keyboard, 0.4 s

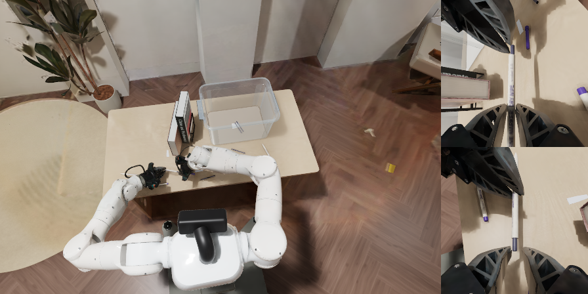R -221 1292 548, -54 84 8, 17 1 99, 20. L -310 1296 558, 54 58 61, -11 77 -63, 9. Camera 1360, 0 88 47, 100 0 0

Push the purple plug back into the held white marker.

R> d72 f7 w2 e1 l2 z2 L> d2 f4 s1 k2 l12 x9
